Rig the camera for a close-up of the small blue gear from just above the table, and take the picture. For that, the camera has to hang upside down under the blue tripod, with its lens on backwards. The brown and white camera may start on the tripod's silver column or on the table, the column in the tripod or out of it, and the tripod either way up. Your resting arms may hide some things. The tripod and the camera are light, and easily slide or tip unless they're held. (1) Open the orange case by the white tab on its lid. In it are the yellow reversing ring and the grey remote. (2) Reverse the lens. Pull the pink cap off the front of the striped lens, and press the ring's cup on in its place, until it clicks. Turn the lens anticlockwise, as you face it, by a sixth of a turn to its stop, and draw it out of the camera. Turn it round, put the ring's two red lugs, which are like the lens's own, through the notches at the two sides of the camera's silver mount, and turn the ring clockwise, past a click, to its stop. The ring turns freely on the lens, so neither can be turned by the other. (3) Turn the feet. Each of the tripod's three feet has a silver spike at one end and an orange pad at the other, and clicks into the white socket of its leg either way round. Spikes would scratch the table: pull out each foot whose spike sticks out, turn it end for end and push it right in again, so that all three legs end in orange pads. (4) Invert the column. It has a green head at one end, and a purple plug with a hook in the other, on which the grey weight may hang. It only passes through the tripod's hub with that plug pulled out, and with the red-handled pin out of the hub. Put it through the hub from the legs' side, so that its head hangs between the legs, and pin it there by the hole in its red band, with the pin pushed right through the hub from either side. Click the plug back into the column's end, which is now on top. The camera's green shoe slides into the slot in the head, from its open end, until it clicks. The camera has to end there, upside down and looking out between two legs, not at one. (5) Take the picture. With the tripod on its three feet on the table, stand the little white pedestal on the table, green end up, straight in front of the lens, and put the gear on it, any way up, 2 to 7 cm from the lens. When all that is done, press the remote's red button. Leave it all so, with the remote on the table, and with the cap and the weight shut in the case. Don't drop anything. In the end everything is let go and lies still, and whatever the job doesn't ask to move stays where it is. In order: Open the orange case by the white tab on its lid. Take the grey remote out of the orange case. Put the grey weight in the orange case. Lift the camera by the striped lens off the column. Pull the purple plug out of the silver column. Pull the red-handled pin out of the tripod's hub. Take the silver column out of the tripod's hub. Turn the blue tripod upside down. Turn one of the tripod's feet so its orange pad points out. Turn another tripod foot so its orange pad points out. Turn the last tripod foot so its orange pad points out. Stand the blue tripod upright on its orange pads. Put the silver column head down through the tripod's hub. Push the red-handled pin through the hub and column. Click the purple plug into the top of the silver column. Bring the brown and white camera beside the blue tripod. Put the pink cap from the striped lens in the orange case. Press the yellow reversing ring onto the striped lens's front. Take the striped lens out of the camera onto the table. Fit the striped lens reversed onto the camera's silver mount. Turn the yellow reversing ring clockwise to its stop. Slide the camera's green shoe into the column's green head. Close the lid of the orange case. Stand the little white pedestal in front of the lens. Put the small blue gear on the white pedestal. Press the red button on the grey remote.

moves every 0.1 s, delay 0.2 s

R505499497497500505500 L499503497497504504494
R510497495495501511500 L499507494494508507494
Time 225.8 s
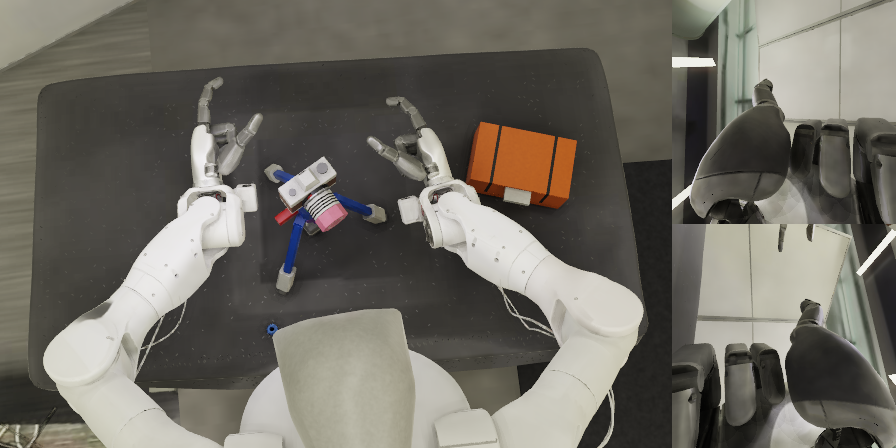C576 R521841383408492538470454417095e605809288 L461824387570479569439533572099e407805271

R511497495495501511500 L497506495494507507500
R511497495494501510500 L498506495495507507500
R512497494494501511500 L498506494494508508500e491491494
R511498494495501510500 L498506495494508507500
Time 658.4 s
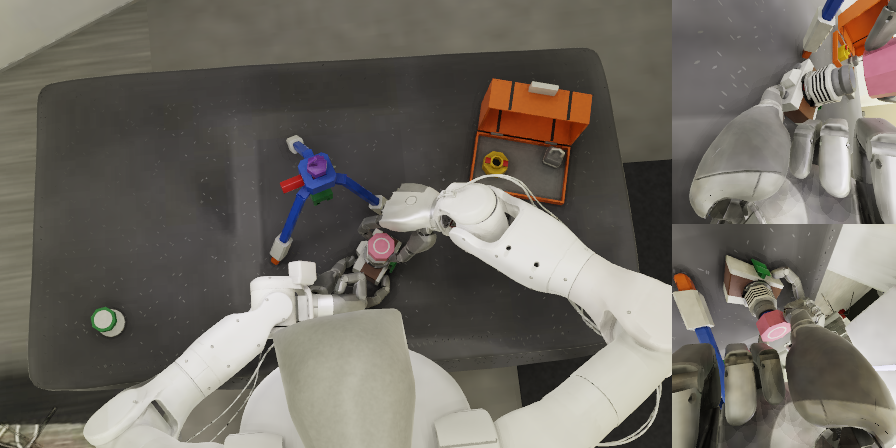C576 R524855331476593473571498429044e617788284 L516877325548531582586498450059e418834247

R500485500
R500486500
R500486501
R500485501
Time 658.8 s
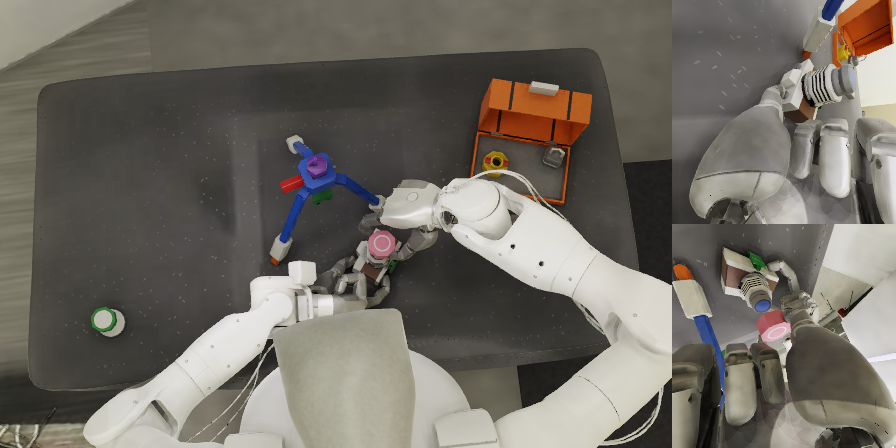C576 R524849331476593473571498429044e618787284 L516877325548531582586498450059e418834247

R500488500
R500495500
hold
hold
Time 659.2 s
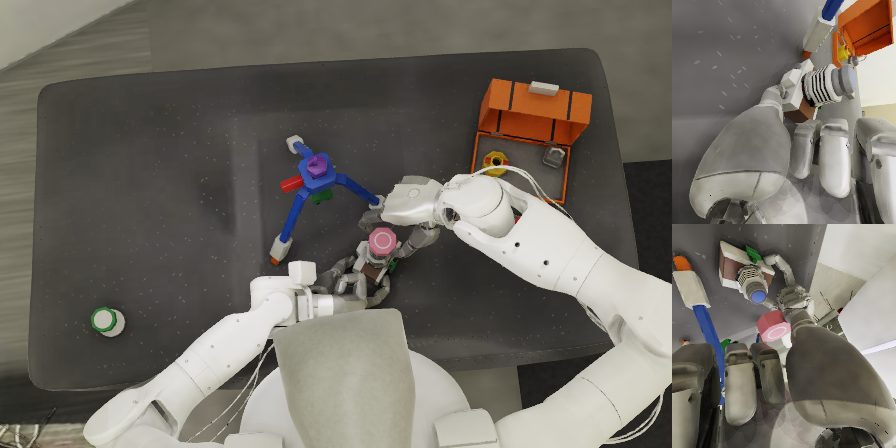C576 R524844331476593473571498429044e619786283 L516877325548531582586498450059e418834247

hold
R508503514500507501490e502502497
R534511547499525503490e508506489
R576524579498545504490e514510479
R619534589498558502490e516510473
R648536574498561499490e516506471
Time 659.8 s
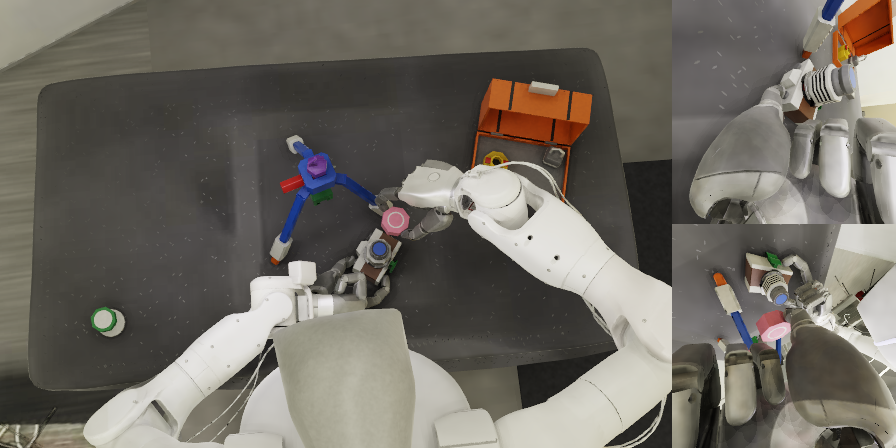C576 R539849350463592483541499409044e622787278 L516877325548531582586498450059e418834247

R646530546498553497490e513503475
R601518520499534497490e508501484
R541507505499513499490e503500493
R507501500
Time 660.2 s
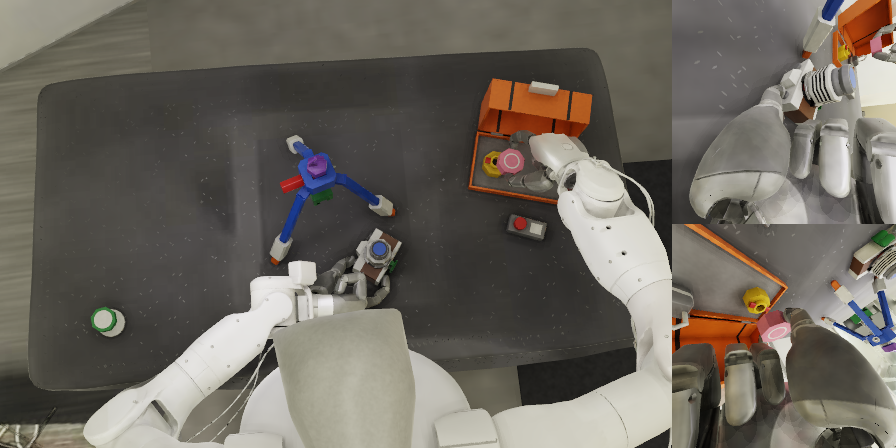C576 R594861372463592510468497405044e627789270 L516877325548531582586498450059e418834247

hold
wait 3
R500506500
R500512500
R499515500
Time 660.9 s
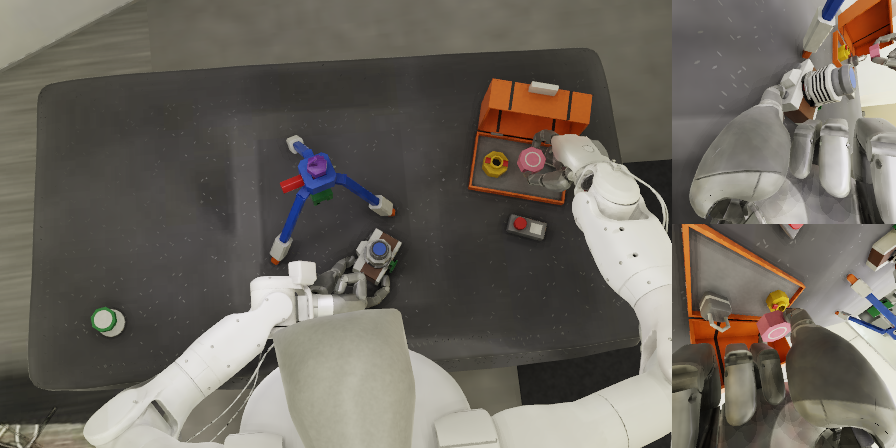C576 R596862373463592510466497406044e627790269 L516877325548531582586498450059e418834247

R499514500
R499513500
R500512500
R500511500
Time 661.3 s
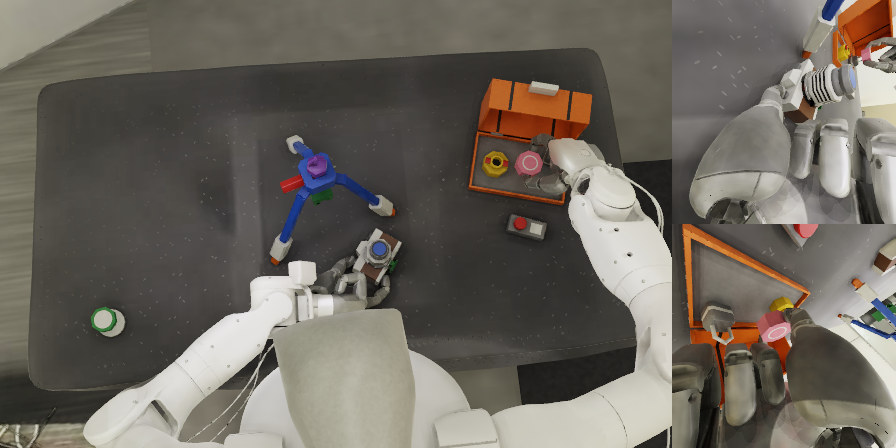C576 R596868373463592510466496406044e626792270 L516877325548531582586498450059e418834247

R499507500
R499507500
R500508500
R500508500
